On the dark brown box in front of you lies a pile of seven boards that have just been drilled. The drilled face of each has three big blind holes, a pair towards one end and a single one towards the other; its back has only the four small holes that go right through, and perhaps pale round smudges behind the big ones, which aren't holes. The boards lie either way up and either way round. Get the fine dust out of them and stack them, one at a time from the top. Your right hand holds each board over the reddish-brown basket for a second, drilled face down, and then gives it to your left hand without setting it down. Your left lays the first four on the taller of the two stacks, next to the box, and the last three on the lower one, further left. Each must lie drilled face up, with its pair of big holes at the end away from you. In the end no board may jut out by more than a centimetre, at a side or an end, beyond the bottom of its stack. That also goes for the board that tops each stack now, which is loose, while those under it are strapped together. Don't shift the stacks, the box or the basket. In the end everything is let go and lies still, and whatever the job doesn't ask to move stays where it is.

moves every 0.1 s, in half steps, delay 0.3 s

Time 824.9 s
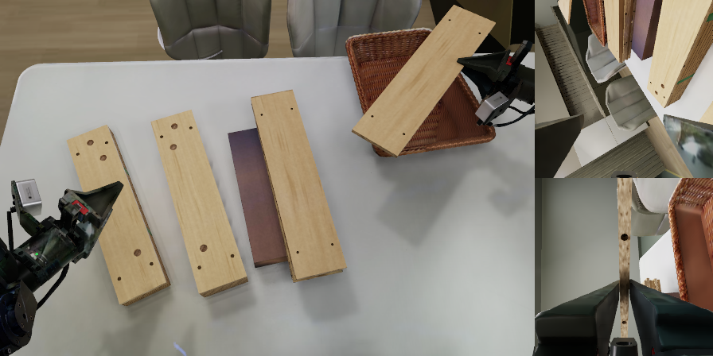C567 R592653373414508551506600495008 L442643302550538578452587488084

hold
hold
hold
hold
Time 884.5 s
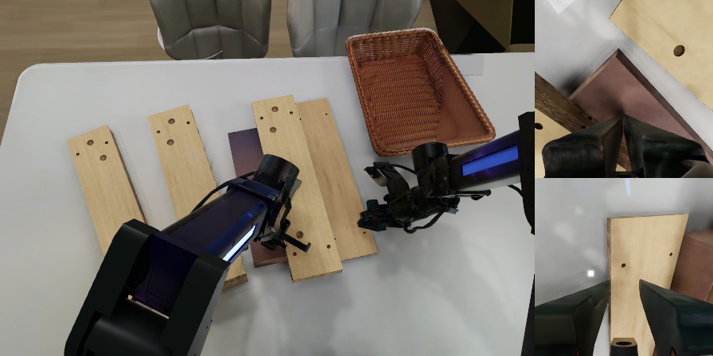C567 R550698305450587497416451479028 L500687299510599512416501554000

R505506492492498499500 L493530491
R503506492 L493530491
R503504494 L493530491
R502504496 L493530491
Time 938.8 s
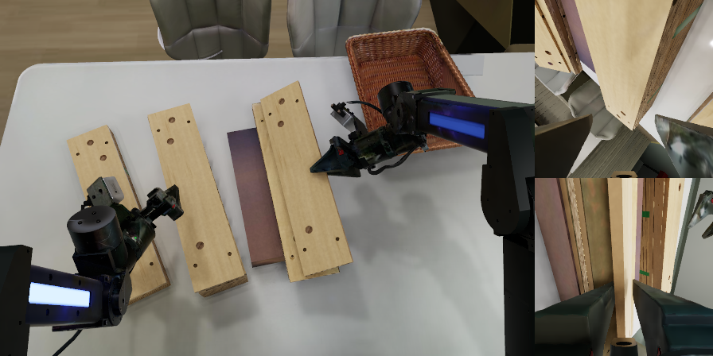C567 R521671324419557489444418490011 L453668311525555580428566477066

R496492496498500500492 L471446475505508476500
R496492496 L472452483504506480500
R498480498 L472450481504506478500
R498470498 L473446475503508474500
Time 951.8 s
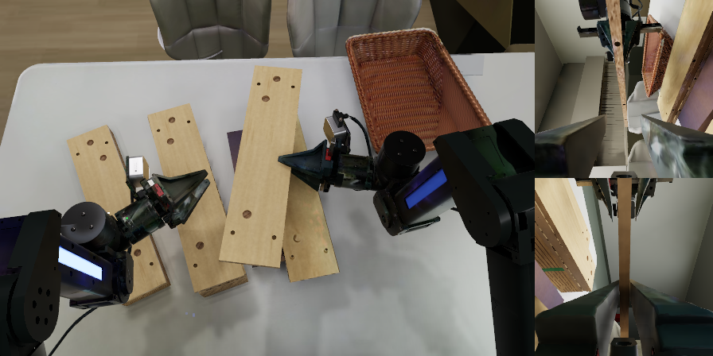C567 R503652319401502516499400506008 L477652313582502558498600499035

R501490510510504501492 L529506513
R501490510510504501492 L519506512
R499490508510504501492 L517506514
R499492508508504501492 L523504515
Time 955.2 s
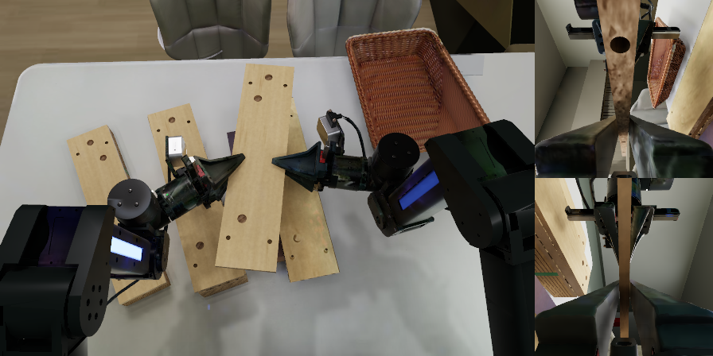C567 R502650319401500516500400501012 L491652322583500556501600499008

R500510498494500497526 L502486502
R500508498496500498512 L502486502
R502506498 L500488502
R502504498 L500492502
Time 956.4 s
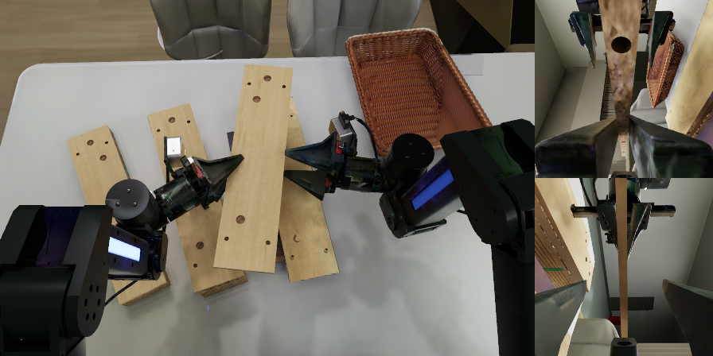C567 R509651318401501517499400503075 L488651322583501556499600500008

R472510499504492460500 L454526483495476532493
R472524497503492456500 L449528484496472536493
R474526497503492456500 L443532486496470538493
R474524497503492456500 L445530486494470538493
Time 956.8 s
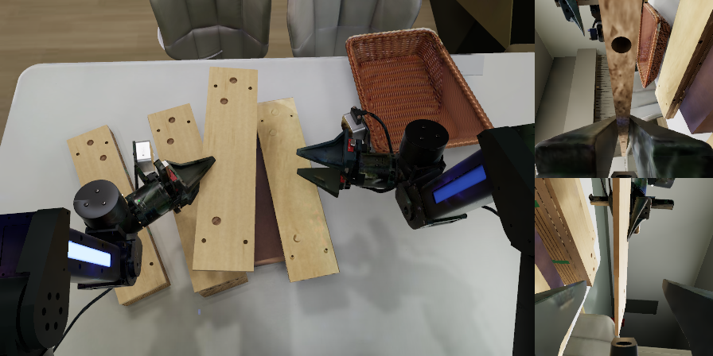C567 R511649318402511514489401500075 L477653321576510564488599498008

R474524499505494456500 L447530484494470536493
R474524499505494456500 L450530482496472534493
R472528501503494456500 L459536486497478528493
R470530503503494456500 L467542490498484522493
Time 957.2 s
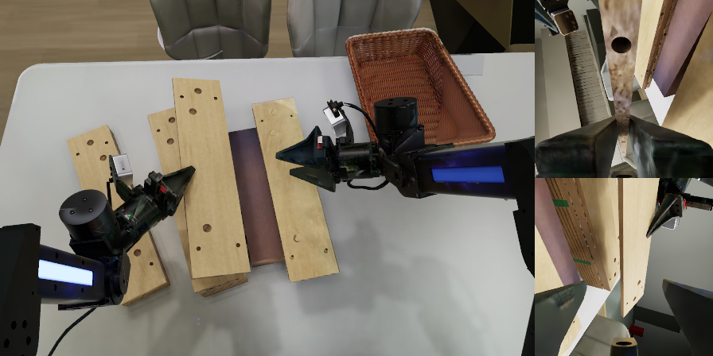C567 R506653319407536510463407496075 L467657318558527577467594492008

R468536503503494456500 L481548494497490512493
R466544502503494456500 L491556493498496504493
R466546502501494456500 L496536496
R467544505503494456500 L498510500
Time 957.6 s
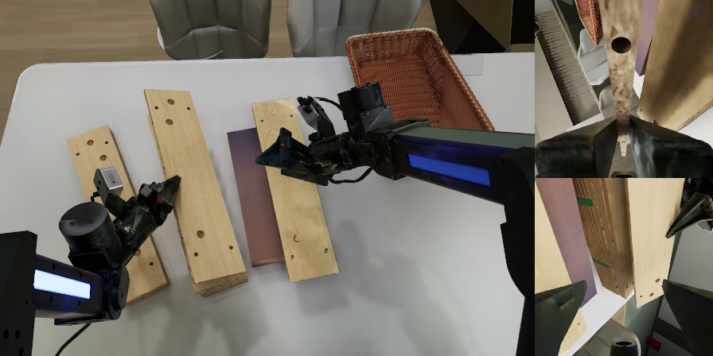C567 R500656319420559508440420491075 L461663317543536583453587486008

R472544503503496458500
R476546501500496462500
R488532499499498476500
R498532498500500486500
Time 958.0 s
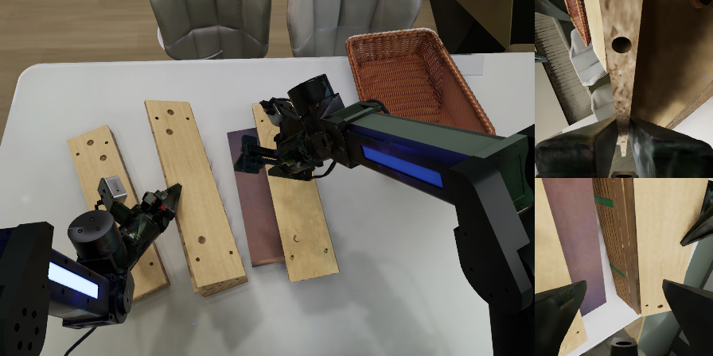C567 R493663321438578507422439485075 L460668316542537583453587485008

R500532502499502490500
R496534504501500490500
R494528499
R498524500
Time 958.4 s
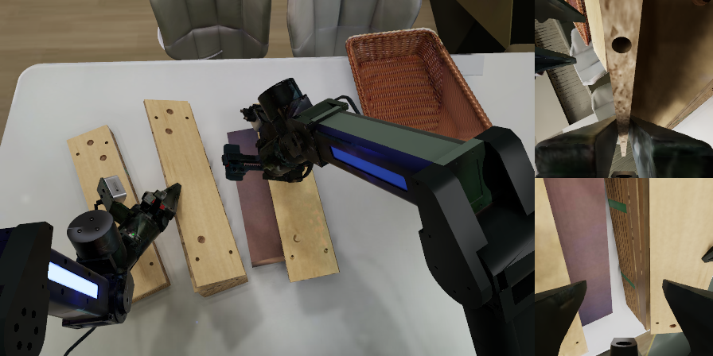C567 R490669320449586506415450484075 L460668316542537583453587485008

R500522502
R500520502
R500520502
R500522500
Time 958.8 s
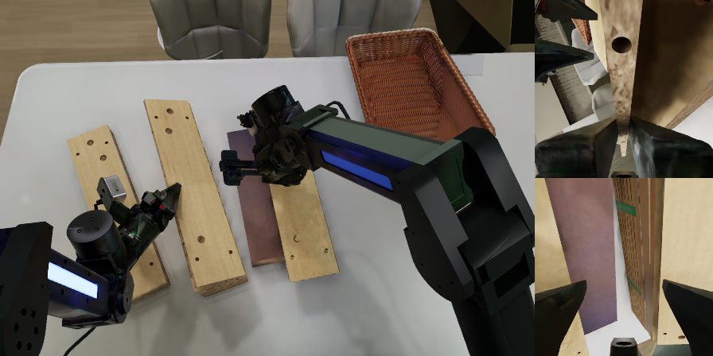C567 R490674320452587506413453483075 L460668316542537583453587485008

R502516500
R502510500
R500506500
R500506500
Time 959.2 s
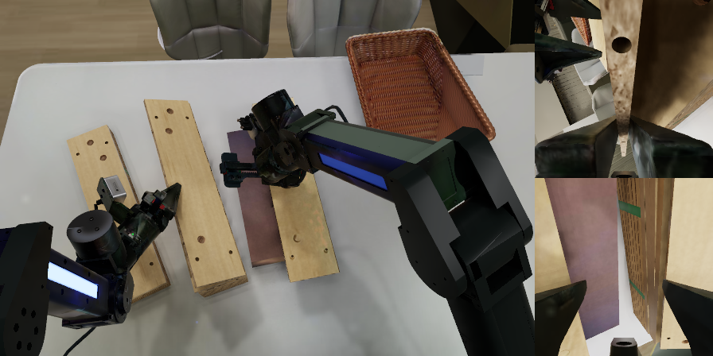C567 R489676321452587506413453483075 L460668316542537583453587485008

R502506500
R500506500
hold
hold
hold
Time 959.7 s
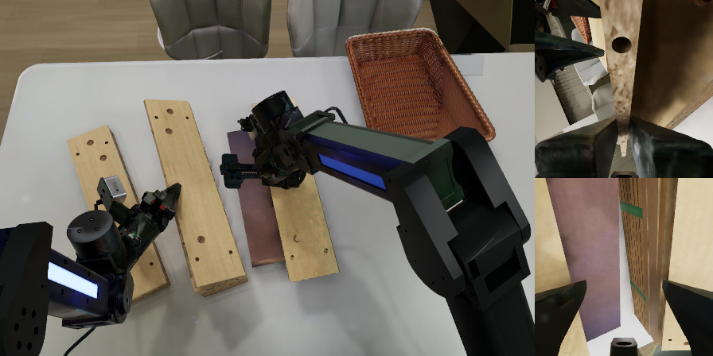C567 R490677320452587506413453483075 L460668316542537583453587485008

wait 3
L498506500
L498510502500500502493
L498508502
L498502504
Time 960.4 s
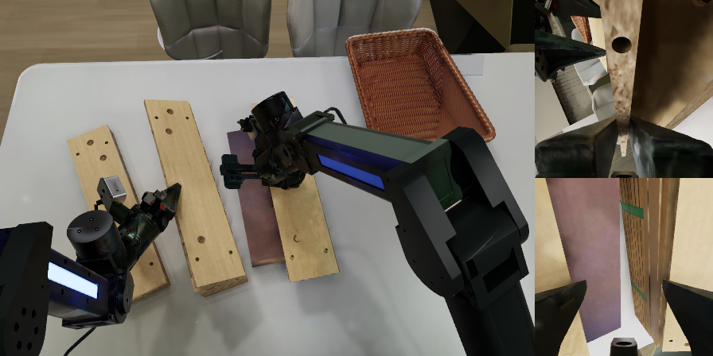C567 R489677321452588506413454483075 L460668316542537583453587485008

hold
hold
hold
hold
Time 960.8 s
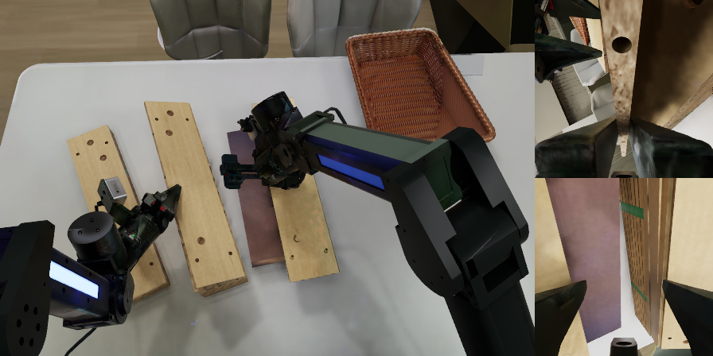C567 R489677321452588506413454483075 L460669316542537583453587485008

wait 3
R504504500 L500504500500498502540
R506508501 L500508500500498502540
R522508502 L500508500500498500540
R538506506 L500506500498500500530
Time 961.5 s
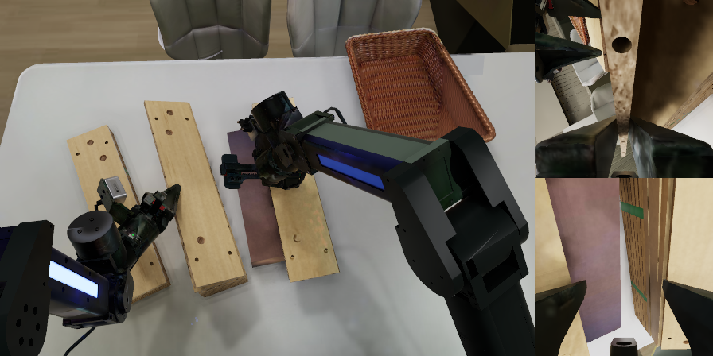C567 R489677321452588506413454483075 L460669316542537583452587485012

R545500509 L502508500492500515516
R549500509 L504512500487500529506
R553504510 L502516500484498540500
R552508506 L502520498481498542500
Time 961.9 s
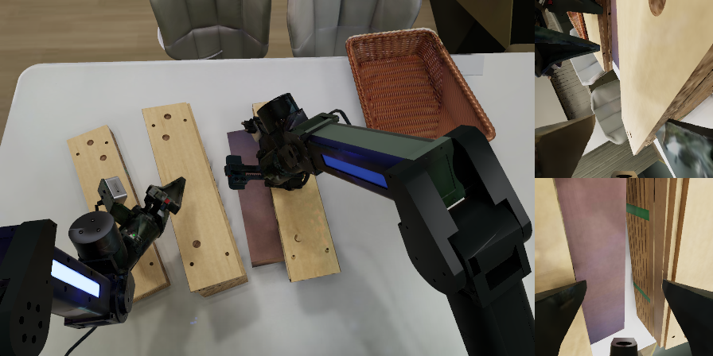C567 R492678321451587506414452483075 L460670316541538583451586485062

R536484502 L479518490485498531500
R522460500 L460516482490498521500
R539460510495498508500 L460516482492498515500
R556472518490494521500 L475518485492500515500
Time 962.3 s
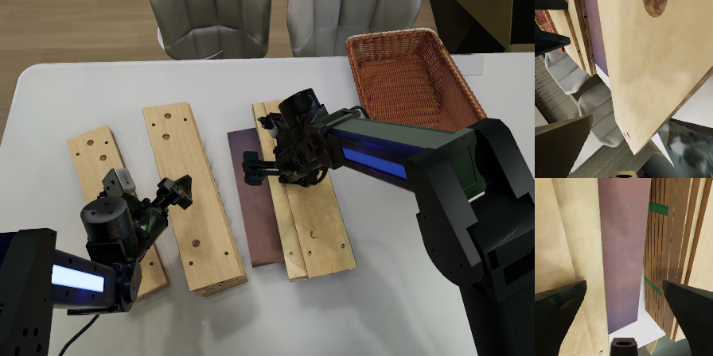C567 R499678322450587506414452483075 L460671317532552579434572479065

R570484522485494527500 L487520487490500515500
R574488522485492527500 L497524488488498515500
R567488515485490529500 L507522493491498513500
R559486510485488531500 L513520495493500511500
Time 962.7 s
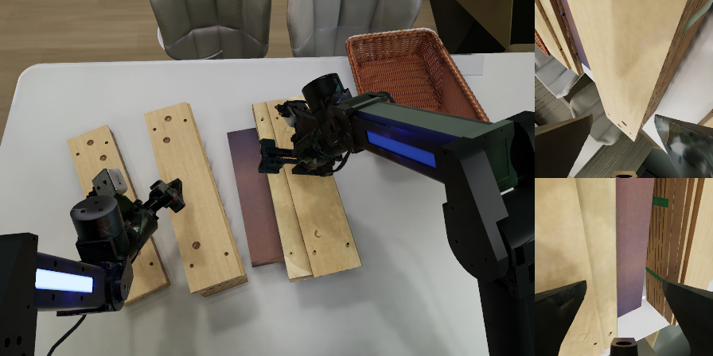C567 R507672326445584503417446484075 L455672316527556578427565478065

R561500513486490535500 L514516498493500507500
R555510508486490537500 L512514497493498505500
R534510500489492529500 L507512495494496503500
R503514490492494521500 L509512495494498501500
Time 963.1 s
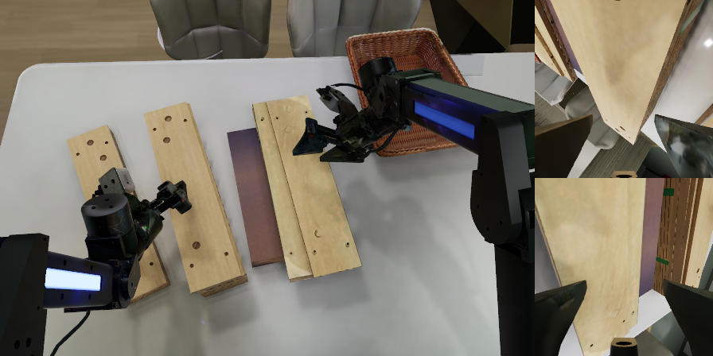C567 R521671332432573495428432487075 L456674316523560577423559477065

R479518490496496518500 L509512495494498499500
R477524489496498518500 L509512495494498499500
R485514494498498514500 L507510495494498499500
R484504496499500508500 L507510495494498499500
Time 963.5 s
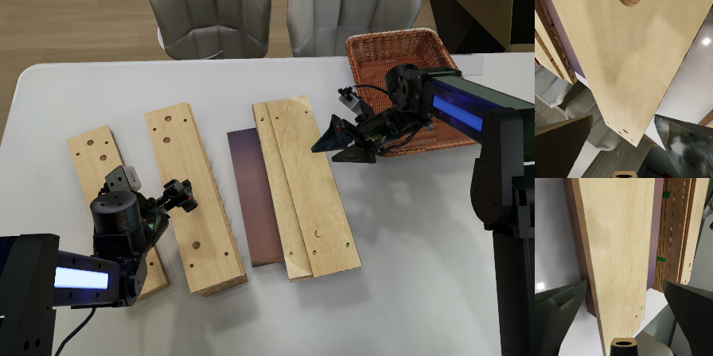C567 R527675333423562489438422490075 L458674316522560577422558477065

R480498498 L507508495
R478500496 L509508495
R480498496 L509508495
R482496496 L509506495
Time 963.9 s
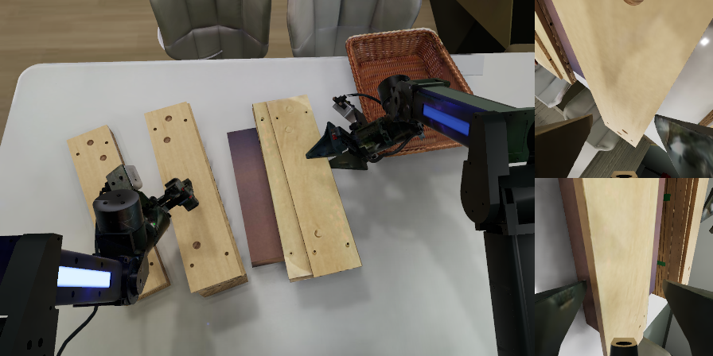C567 R524679332420559488442419490075 L458674317521561576422558475065

R483496494 L507506495
R483496494 L507506495
R490494497 L507504495
R494490499 L505506494
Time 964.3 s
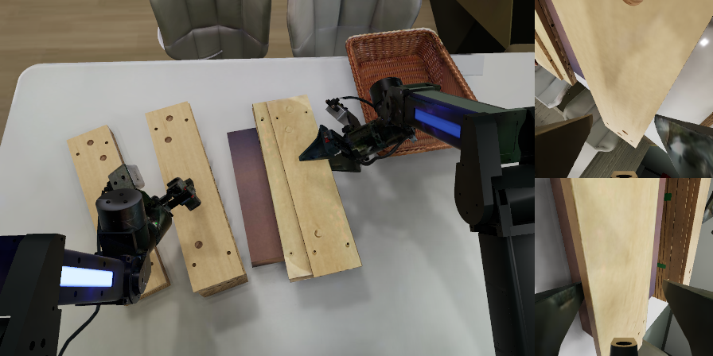C567 R521681332420559488442419490075 L459674317521561576422557475065

R498490498 L505506494
R498490498 L505506494
R498490498 L505504494
R498490498 L505504494
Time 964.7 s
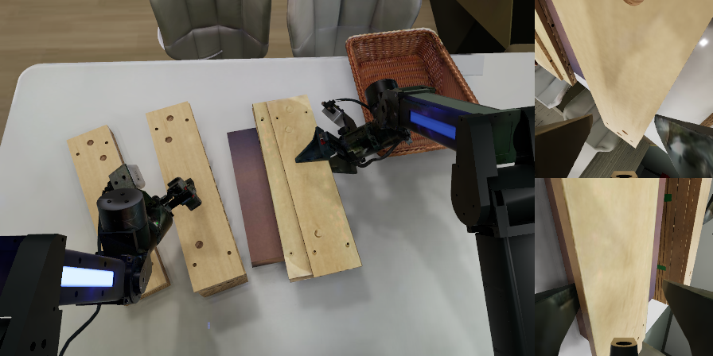C567 R520681331420559488442419490075 L459674317521561576422557475065

R498490500 L505504494
R500494500 L504504496
L504504496
L502504496
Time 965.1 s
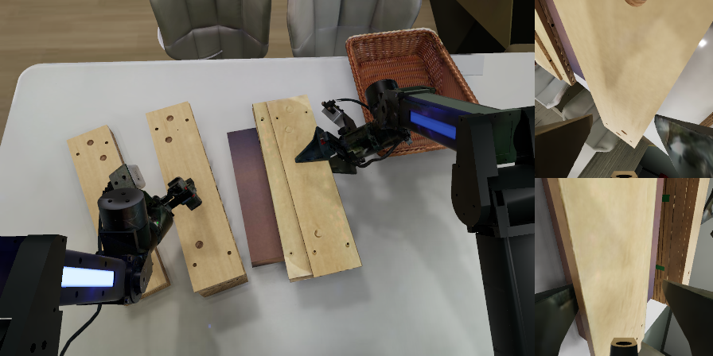C567 R519681331419558488443418490075 L459674317520562576422557474066

L502504496
L502502498
hold
L502502498
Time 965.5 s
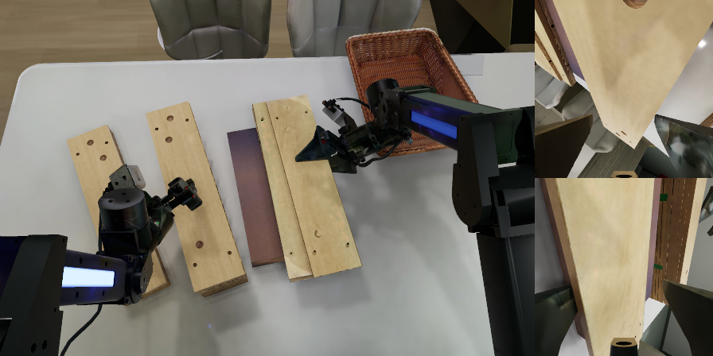C567 R519680331419557488443418490075 L459674317520562576422557474066

hold
R504480500500500500460 L485486490500500498500
R510464503500500500460 L467472484503502494500
R506464503500500502460 L456452479505502488500
R500474500500500502460 L444440480510500485500
R494484497500500502469 L448434476510500479500
R490486497500500502486 L452432475511502475500
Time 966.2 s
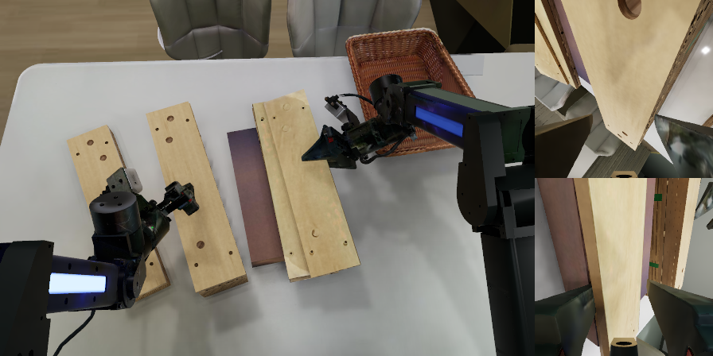C567 R520677332419557489443418490037 L458672314526562574425561476066

R496498498498500498492 L465448486508500483500
R494496497498500498492 L467450484508500483500
R494494495498500498492 L462444478508500479500
R494494495 L464452484508500483500
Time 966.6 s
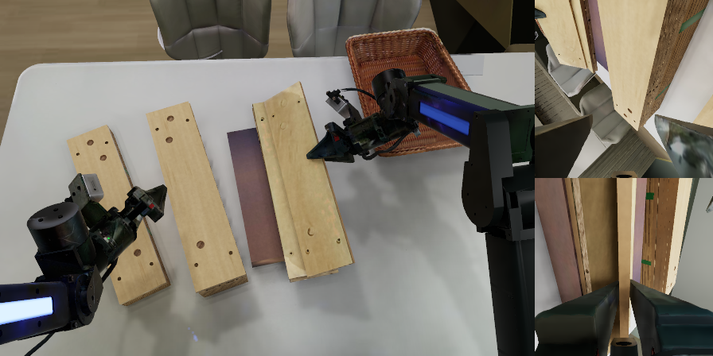C567 R520673332418557489444418489008 L451660309536553576434573481066

R494482497 L464450484508500483500
R494470499 L462444476506502479500
R494470499 L464452482506500483500
R509456507497504506492 L477478493503496492500
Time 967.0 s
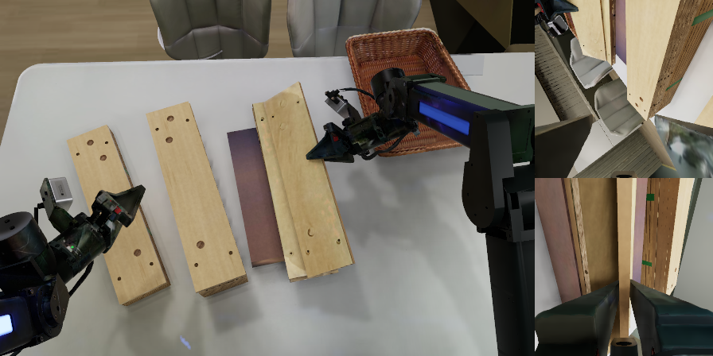C567 R520673332419558489443419489008 L447652305545544577444582486066

R525442513497506508492 L490496501
R527436515499506508492 L489498505502496504500
R539446528500510514492 L487496505504496504500
R550462536500516518492 L487496505504496504500
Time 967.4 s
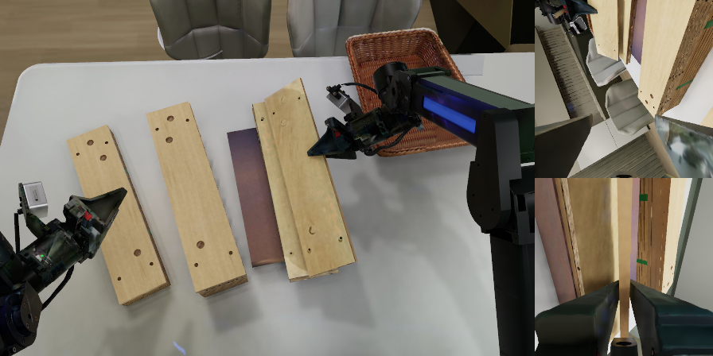C567 R521668332420558489443419490008 L444645301552538577453588488066

R547472533500516520492 L485496506503494506500
R548484535500516520492 L487498507502494504500
R550486540500518522492 L490498503
R556486542501520524492 L494498501
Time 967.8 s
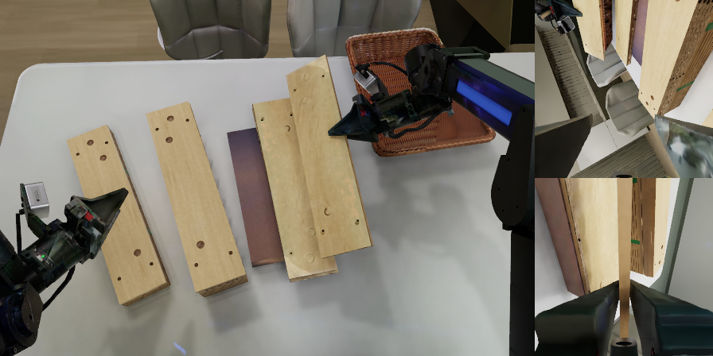C567 R531660338416554497446416493008 L444645301552538577454588488066

R533488528500512518492 L496500502
R535488532502512518492
R536486536502514520492
R554486542501520524492
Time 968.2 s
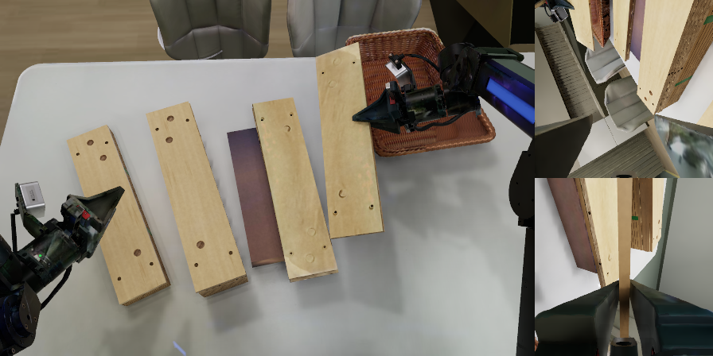C567 R542659345412547507453412498008 L442645302550538578453587488066

R541488531500514518492
R539486532502514518492
R540484537502514520492
R552484544501518524492
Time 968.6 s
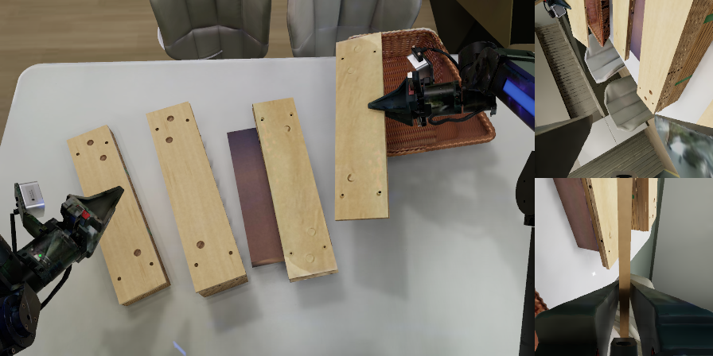C567 R550658351410540516459409501008 L442645302549538578452587488066

R535486528502512518492
R539486530502512518492
R546484537504514521492
R554484544503516525492
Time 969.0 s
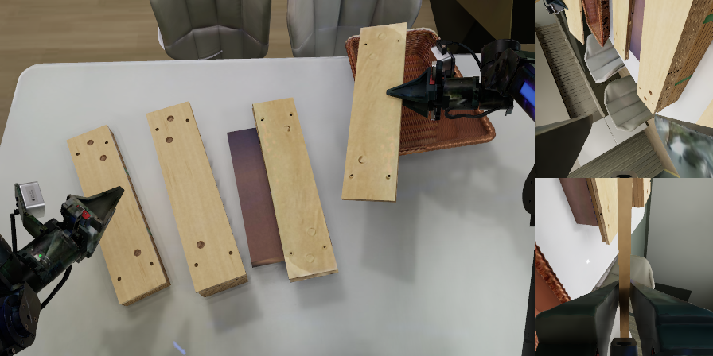C567 R559658358409533526466406503008 L442645302549538578452587488066

R537486530502512518492
R539484530502512518492
R548484535504514521492
R552482540506514521492
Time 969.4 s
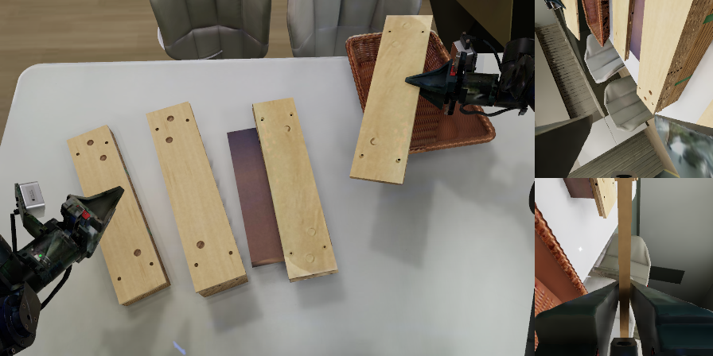C567 R568657365410526535474404506008 L442645302549538578452587488066

R537488528504510517492
R532490524502506514492
R524488521505504513492
R524492519503504512492
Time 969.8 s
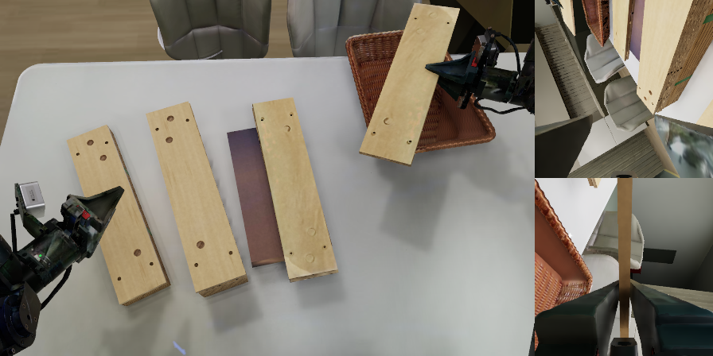C567 R580656372414518547484402507008 L442645302549538578452587488066

R522490516503504510492
R519490512503504508492
R511492509503502506492
R509494507504500504492
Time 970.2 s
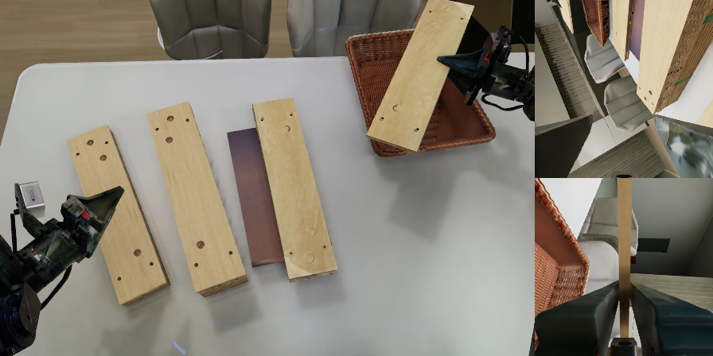C567 R584655376415513551490401507008 L442645302549538578452587488066

R511496507504500504492
R511496507504502504492
R511496507504502504492
R507496507
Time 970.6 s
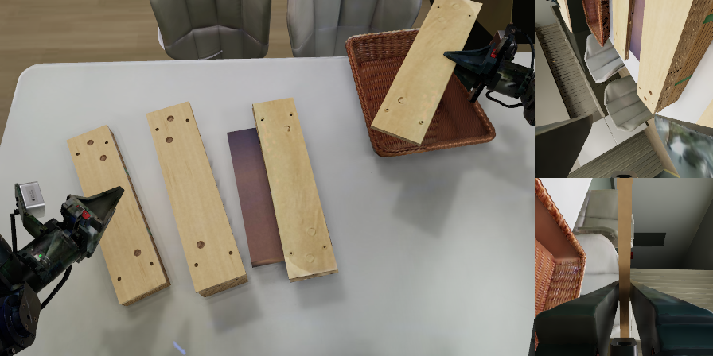C567 R587655378416510553493400507008 L442645302549538578452587488066

R502496502
hold
hold
R498494500
